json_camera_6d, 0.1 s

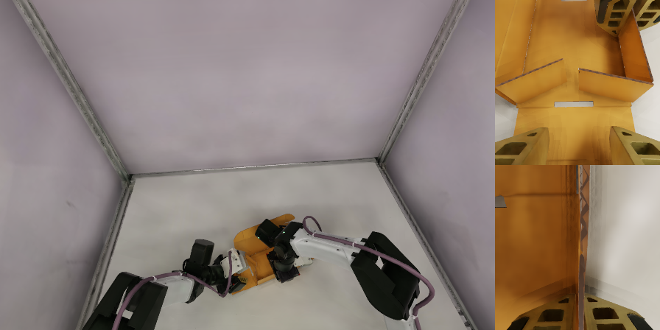R 105 359 848, -4 71 71, 38 67 -64, 1. L -19 353 842, 75 21 63, 36 67 -65, 38. Camera 884, -3 -68 -73
{"right": {"position": [0.105, 0.359, 0.848], "rotation": [0.925, -0.239, 0.296, 0.378, 0.666, -0.643], "gripper": 0.001}, "left": {"position": [-0.019, 0.353, 0.842], "rotation": [0.557, -0.710, -0.430, 0.355, 0.672, -0.649], "gripper": 0.038}}

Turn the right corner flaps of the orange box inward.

{"right": {"position": [0.105, 0.359, 0.848], "rotation": [0.922, -0.249, 0.297, 0.386, 0.654, -0.650], "gripper": 0.016}, "left": {"position": [-0.019, 0.353, 0.842], "rotation": [0.558, -0.709, -0.432, 0.355, 0.674, -0.648], "gripper": 0.037}}
